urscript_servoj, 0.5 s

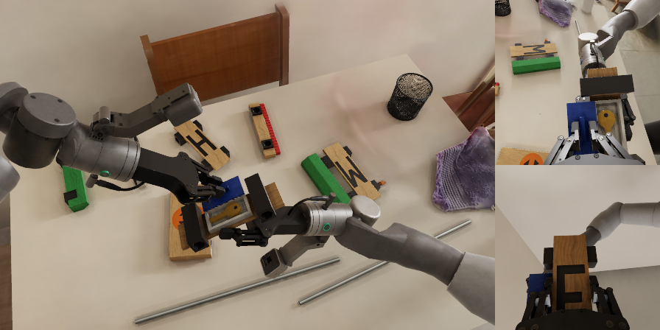R joints 13 45 -41 -97 -109 14 -56, 361 -26 259, 16 92 37, -97 7 25, 46. L joints -105 36 106 -85 -80 30 -58, 405 -30 288, -21 -76 -62, -97 7 24, 13. Camera 121 20 811, 50 -18 -85, -33 -94 0
servoj([0.2281, 0.7803, -0.7103, -1.6917, -1.9004, 0.2461, -0.9763]) # right
rq_move(93) # right
servoj([-1.8337, 0.6254, 1.8493, -1.4836, -1.3951, 0.5315, -1.0053]) # left
rq_move(208) # left

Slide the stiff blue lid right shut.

servoj([0.2277, 0.7803, -0.7103, -1.6917, -1.9005, 0.2461, -0.9773]) # right
rq_move(255) # right
servoj([-1.8389, 0.6611, 1.8441, -1.5537, -1.4113, 0.5455, -0.9642]) # left
